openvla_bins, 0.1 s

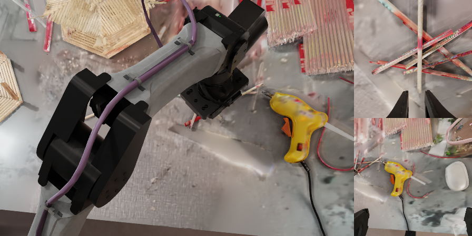R 290 -48 608, 2 -10 99, 100 4 -1, 90. L 67 -19 882, 7 39 92, 76 -61 21, 16. Camera 867, -3 -35 -94

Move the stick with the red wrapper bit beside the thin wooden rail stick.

128 128 128 128 128 128 255 129 129 132 128 128 128 44
